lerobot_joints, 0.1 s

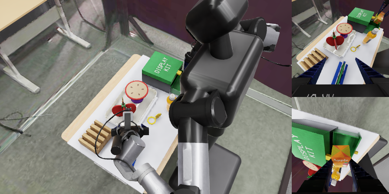R joints 27 -52 -9 -129 -65 70 -4, 190 -303 133, 21 25 -95, -93 -23 -27, 49. L joints 32 57 9 -131 89 45 144, 256 221 212, 44 -63 -64, -82 -57 0, 103. Camera -57 585 1182, 29 -47 -84, -85 -53 0
{"right_j1.pos": 27.1, "right_j2.pos": -51.9, "right_j3.pos": -9.0, "right_j4.pos": -129.0, "right_j5.pos": -64.9, "right_j6.pos": 69.8, "right_j7.pos": -3.8, "right_grip.pos": 47, "left_j1.pos": 31.6, "left_j2.pos": 57.3, "left_j3.pos": 9.1, "left_j4.pos": -130.8, "left_j5.pos": 89.1, "left_j6.pos": 44.9, "left_j7.pos": 143.5, "left_grip.pos": 100}

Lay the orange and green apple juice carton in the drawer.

{"right_j1.pos": 26.5, "right_j2.pos": -51.3, "right_j3.pos": -8.0, "right_j4.pos": -127.8, "right_j5.pos": -64.2, "right_j6.pos": 69.2, "right_j7.pos": -4.5, "right_grip.pos": 7, "left_j1.pos": 31.6, "left_j2.pos": 57.3, "left_j3.pos": 9.1, "left_j4.pos": -130.8, "left_j5.pos": 89.1, "left_j6.pos": 44.9, "left_j7.pos": 143.5, "left_grip.pos": 100}
